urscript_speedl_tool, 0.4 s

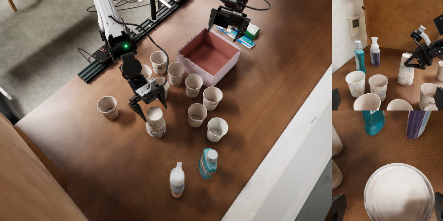R -38 748 378, 48 61 -63, -80 0 -60, 82. L 192 621 616, -45 1 -89, -89 -2 45, 92. Camera 871, 0 89 46, 100 0 0

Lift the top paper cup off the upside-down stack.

speedl(in_tool([0.002, 0.001, -0.002, 0.00, 0.00, 0.00]), a=5) # right
rq_move(39) # right
speedl(in_tool([0.000, 0.000, 0.000, 0.00, 0.00, 0.00]), a=5) # left
rq_move(9) # left
